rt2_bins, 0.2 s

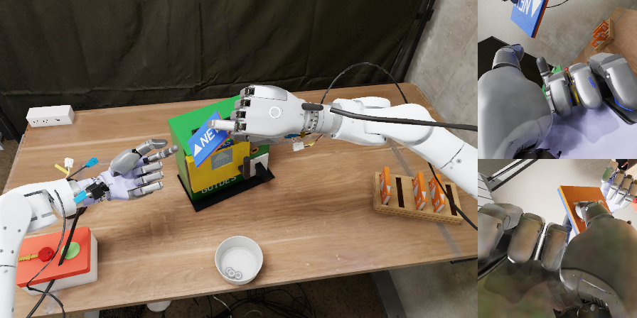R 514 49 385, 58 65 -49, -1 -60 -80, 4, tips -56 -154 225, -54 -166 226, -30 -142 132, -9 -145 129, 10 -152 121. L 547 147 317, -13 -84 53, 27 -55 -79, 24, tips -55 155 215, -53 189 216, -24 157 120, -4 160 116, 15 165 107. Camera 35 94 876, 62 -11 -77, -18 -98 0

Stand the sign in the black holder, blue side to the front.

0 122 127 130 126 114 135 255 128 128 128 128 128 128 128 128 128 128 128 128 128 128 128 127 117 135 119 136 118 183 128 128 128 128 128 128 128 128 128 128 128 128 128 128 128
